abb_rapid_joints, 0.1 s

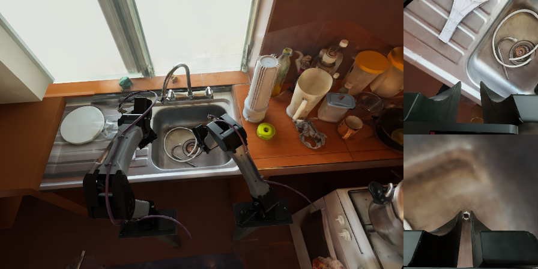R joints 30 148 72 24 41 39, 455 -71 21, 73 -32 -60, -40 -92 1, 12. L joints -6 80 64 -53 -18 -37, 290 228 303, 37 27 -89, 57 -82 -1, 30. Camera -162 12 1085, 52 -2 -86, -8 -100 -2
T_ROB_R: MoveAbsJ [30.5,147.5,71.5,23.9,40.7,39.4], vmax, fine, tool0;
T_ROB_R: g_MoveTo 11.8;
T_ROB_L: MoveAbsJ [-6.3,80.2,64.3,-53.2,-17.7,-37.5], vmax, fine, tool0;
T_ROB_L: g_MoveTo 30.4;

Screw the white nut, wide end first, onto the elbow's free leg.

T_ROB_R: MoveAbsJ [30.6,145.5,71.1,22.0,40.7,39.6], vmax, fine, tool0;
T_ROB_R: g_MoveTo 0.0;
T_ROB_L: g_MoveTo 31.4;
